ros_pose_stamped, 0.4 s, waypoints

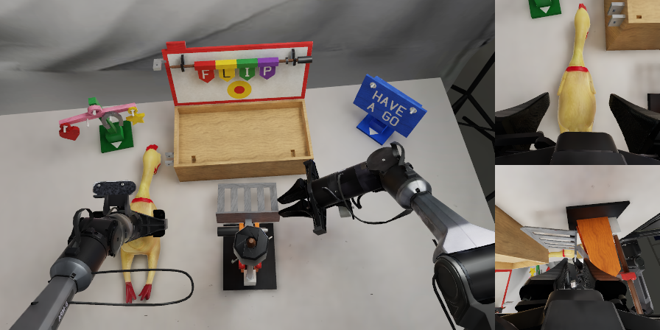R 353 -73 132, -6 81 -59, -98 6 17, 24. L 365 251 89, 41 -4 -91, -6 -100 2, 99. Camera 94 30 899, 43 -4 -90, -9 -100 0
right_pose: {position: {x: 0.3529, y: -0.0732, z: 0.1324}, orientation: {x: -0.583, y: 0.674, z: 0.363, w: 0.272}}
right_gripper: {position: 0.0241}
left_pose: {position: {x: 0.3649, y: 0.2514, z: 0.0891}, orientation: {x: 0.977, y: -0.030, z: 0.212, w: 0.015}}
left_gripper: {position: 0.0992}

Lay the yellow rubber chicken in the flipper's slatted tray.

right_pose: {position: {x: 0.3594, y: -0.0681, z: 0.1517}, orientation: {x: -0.641, y: 0.639, z: 0.312, w: 0.289}}
right_gripper: {position: 0.0547}
left_pose: {position: {x: 0.3644, y: 0.2527, z: 0.0584}, orientation: {x: 0.988, y: -0.035, z: 0.148, w: 0.001}}
left_gripper: {position: 0.0998}
